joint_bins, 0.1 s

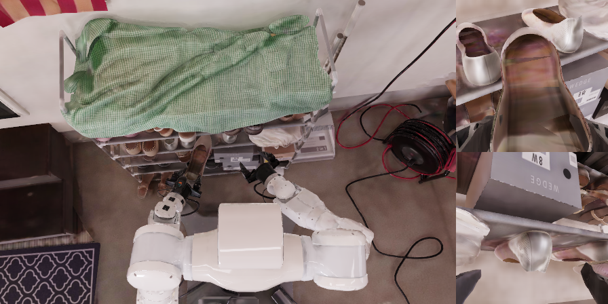R joints -78 -64 30 -64 -147 10 7, 418 -52 -69, 73 46 -51, -54 84 0, 87. L joints 111 -81 -93 -78 4 -4 -23, 351 183 -80, 78 -33 -53, -39 -92 1, 64. Camera -39 48 1362, 32 0 -95, 0 -100 1

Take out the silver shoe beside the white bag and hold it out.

129 122 130 125 131 114 138 255 134 134 125 121 123 128 119 68
